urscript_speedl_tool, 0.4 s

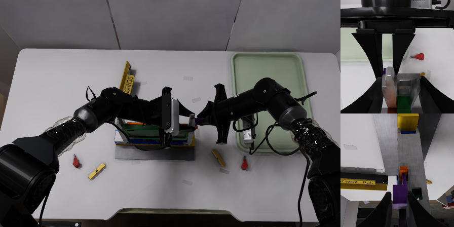R 97 761 283, -60 80 2, -3 0 -100, 14. L 59 732 268, 87 49 -2, -2 0 -100, 36. Camera 929, 1 93 37, 100 -1 0

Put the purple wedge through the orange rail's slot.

speedl(in_tool([0.009, 0.000, 0.016, 0.00, 0.00, 0.00]), a=5) # right
rq_move(255) # right
speedl(in_tool([0.000, 0.000, 0.000, 0.00, 0.00, 0.00]), a=5) # left
rq_move(255) # left
